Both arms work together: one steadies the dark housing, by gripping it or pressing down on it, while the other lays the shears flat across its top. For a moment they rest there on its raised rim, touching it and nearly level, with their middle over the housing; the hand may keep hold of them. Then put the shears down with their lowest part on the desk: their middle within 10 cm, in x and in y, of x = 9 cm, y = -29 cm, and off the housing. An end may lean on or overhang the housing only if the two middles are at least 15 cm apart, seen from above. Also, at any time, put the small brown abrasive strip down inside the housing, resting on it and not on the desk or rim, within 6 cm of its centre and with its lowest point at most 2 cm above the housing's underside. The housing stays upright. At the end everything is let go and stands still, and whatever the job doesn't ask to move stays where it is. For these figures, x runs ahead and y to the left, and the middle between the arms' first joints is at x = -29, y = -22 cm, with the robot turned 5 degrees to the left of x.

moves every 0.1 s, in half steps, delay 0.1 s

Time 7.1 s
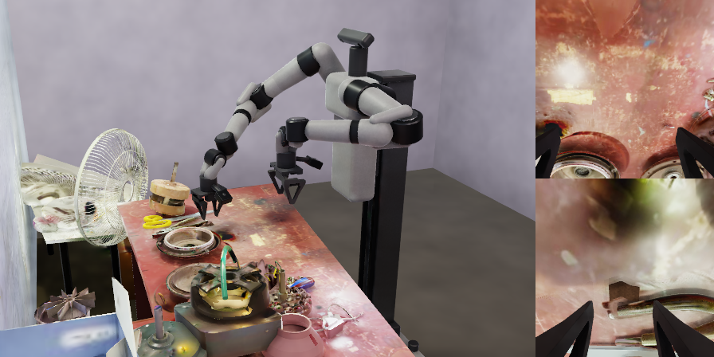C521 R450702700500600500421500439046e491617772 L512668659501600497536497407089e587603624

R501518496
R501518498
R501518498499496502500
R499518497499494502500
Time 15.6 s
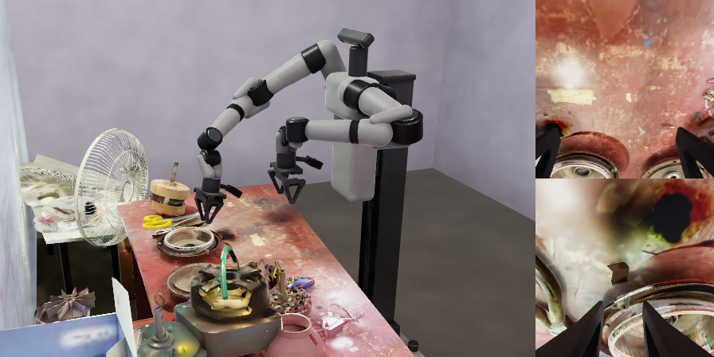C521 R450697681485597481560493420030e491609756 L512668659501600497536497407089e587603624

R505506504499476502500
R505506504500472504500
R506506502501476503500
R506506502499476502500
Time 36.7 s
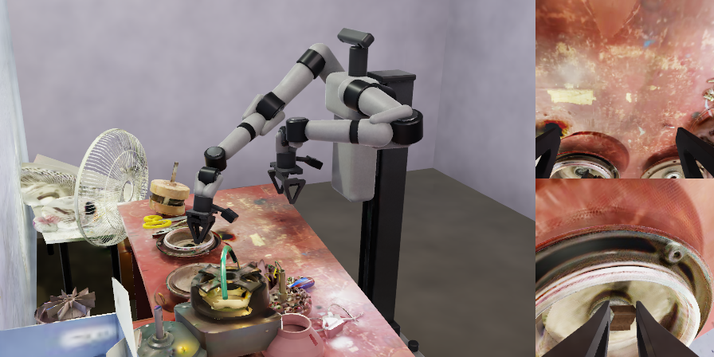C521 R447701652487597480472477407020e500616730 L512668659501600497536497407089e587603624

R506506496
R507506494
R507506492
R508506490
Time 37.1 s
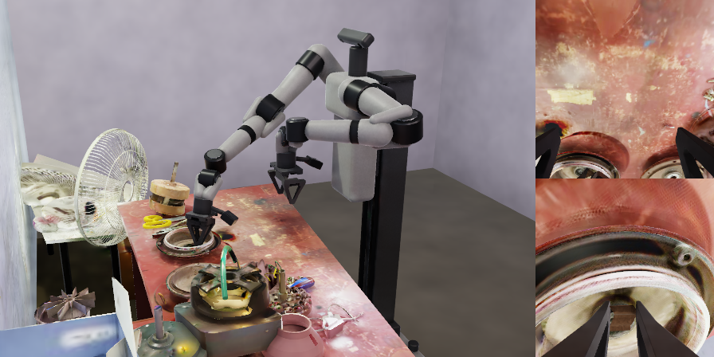C521 R446703652487597480471477407020e500618730 L512668659501600497536497407089e587603624

R509506493
R511508493
R508508495
R507504494
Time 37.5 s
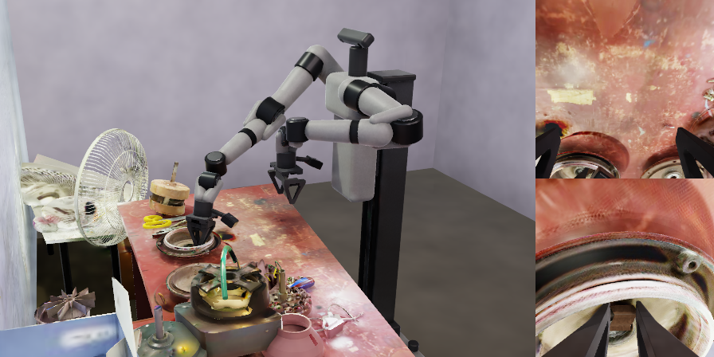C521 R446706652487597480472477407020e500621730 L512668659501600497536497407089e587603624

R508500495
R508498495
R506498496
R503498497
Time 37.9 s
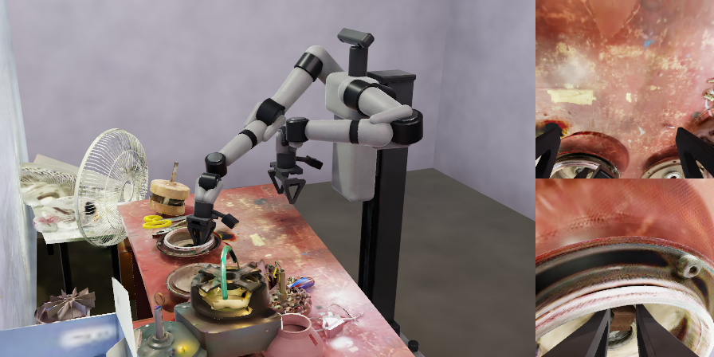C521 R447706652487597479472477407020e501621730 L512668659501600497536497407089e587603624

R505498498
R505498498
hold
hold
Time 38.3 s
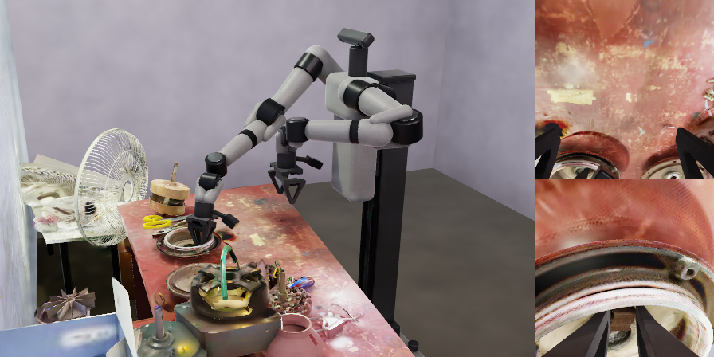C521 R447706651488597479472476407019e501621730 L512668659501600497536497407089e587603624

hold
R503500499500500500514
R503500499500500500509
R500502500500500500505
R497504503
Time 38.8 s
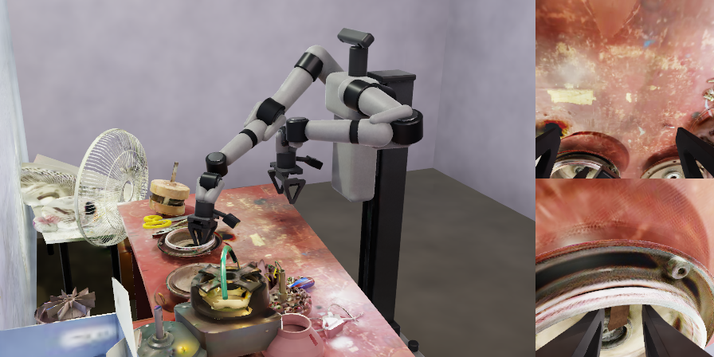C521 R448705651488597479473477407029e501621730 L512668659501600497536497407089e587603624

hold
hold
R499476502
R499452502
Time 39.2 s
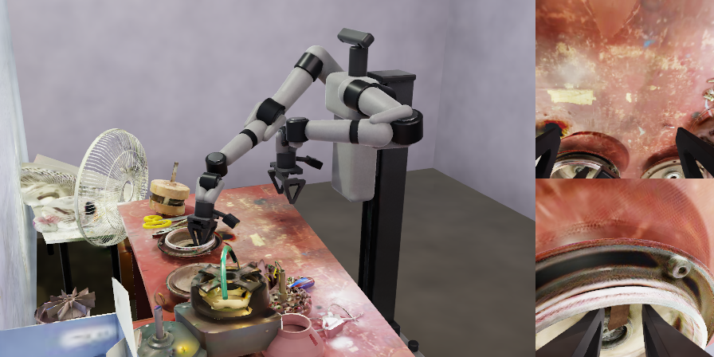C521 R449705651490597480472478406029e501618730 L512668659501600497536497407089e587603624

R486432508500498506500
R474420512498496512500
R473448528501492513500e472474554
R475474533501490513500e470494557
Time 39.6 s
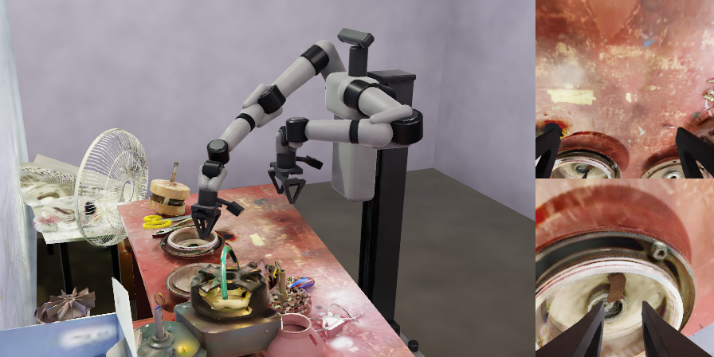C521 R449693652487597479479477405029e499610733 L512668659501600497536497407089e587603624

R485498539504488512500
R487502542505488510500
R488492521499492508500
R490488516499490508500
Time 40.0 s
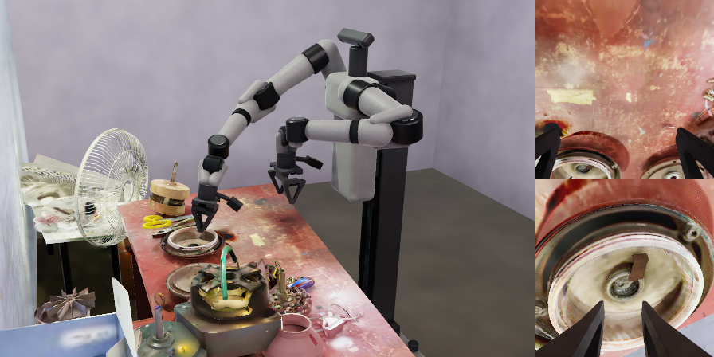C521 R448694659483597482487480403029e495609741 L512668659501600497536497407089e587603624

R497494520500486511500
R495494526502484511500
R491492531502486511500
R491490520499490508500
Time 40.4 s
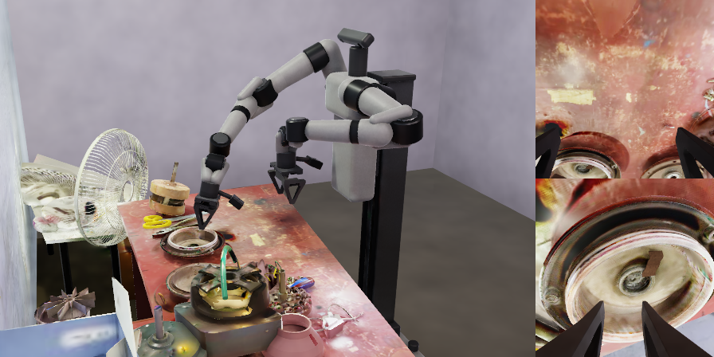C521 R448694664479596482497481402029e494606746 L512668659501600497536497407089e587603624

R493492519499488508505
R496494522502484511505
R498494529502484511500
R494492528502484511500
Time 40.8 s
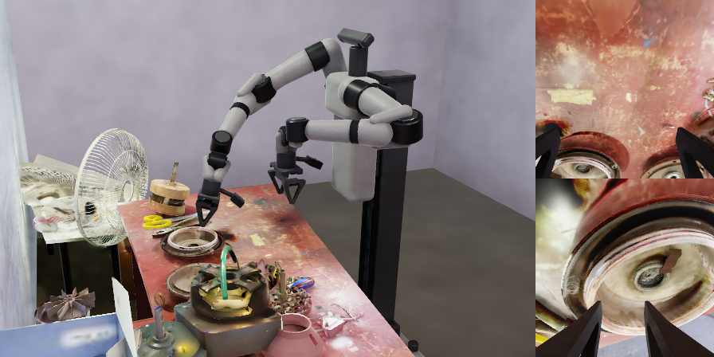C521 R448694668476595482506483402033e493604749 L512668659501600497536497407089e587603624

R491492520501488509500
R493494519499490508500
R499496521499488508500
R499496527501488509500
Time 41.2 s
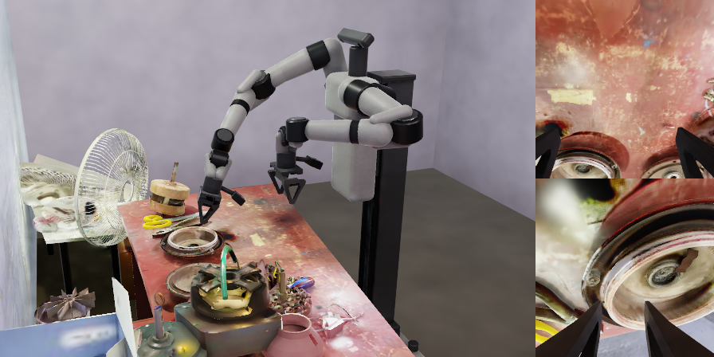C521 R448694673473594482515485402033e492602753 L512668659501600497536497407089e587603624

R493494530501488509500
R492492521499490508500
R494494521500492506500
R497496525500492506500
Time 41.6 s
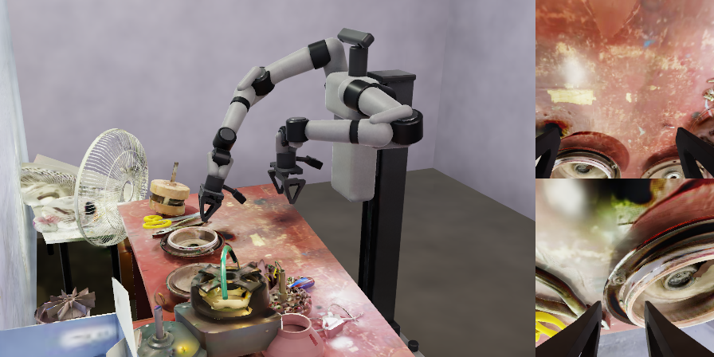C521 R448694679470593481522488403033e492600757 L512668659501600497536497407089e587603624

R497498526500492506500
R494496528498494506500
R494494528498494506500
R494496528500494506500
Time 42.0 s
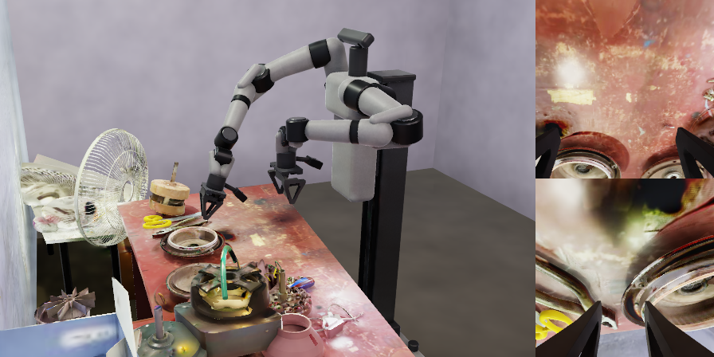C521 R448695684468593481527490404033e492598761 L512668659501600497536497407089e587603624

R494496528500494506500
R496494516499494504500
R496494516499494504500
R497496520498492506500
